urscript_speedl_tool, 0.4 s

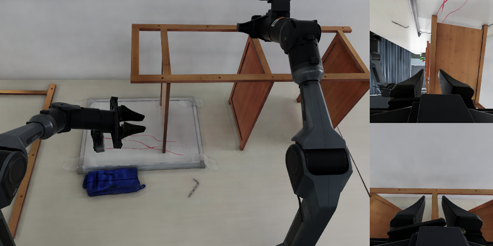R 240 462 687, -8 51 85, 100 1 9, 38. L -72 678 498, 93 32 20, -20 -1 98, 34. Camera 860, 6 80 60, 100 -8 0

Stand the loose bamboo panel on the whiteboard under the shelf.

speedl(in_tool([0.002, 0.001, 0.000, 0.00, 0.00, 0.00]), a=5) # right
rq_move(157) # right
speedl(in_tool([0.002, -0.001, 0.000, 0.00, 0.01, 0.00]), a=5) # left
rq_move(168) # left
